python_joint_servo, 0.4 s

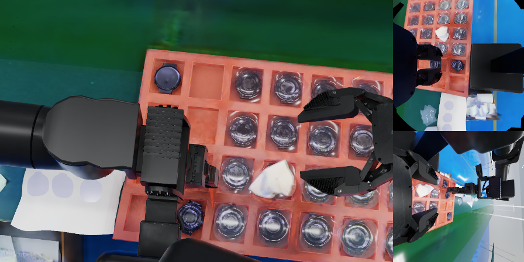R joints -67 -83 71 -130 -60 14 51, 313 -95 139, -10 87 -48, 99 10 -1, 73. L joints -91 50 -95 -140 -8 2 -81, 263 59 49, 0 -12 -99, 0 99 -12, 21. Camera 149 37 906, 22 2 -98, 10 -100 0
right.servo_j([-1.171, -1.456, 1.244, -2.270, -1.047, 0.243, 0.891])
right.gripper.move(0.073)
left.servo_j([-1.588, 0.865, -1.666, -2.450, -0.145, 0.027, -1.410])
left.gripper.move(0.021)

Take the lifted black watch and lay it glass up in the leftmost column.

right.servo_j([-1.060, -1.372, 1.314, -2.284, -1.061, 0.057, 0.708])
left.servo_j([-1.556, 1.202, -1.596, -2.568, -0.184, -0.126, -1.143])
left.gripper.move(0.011)
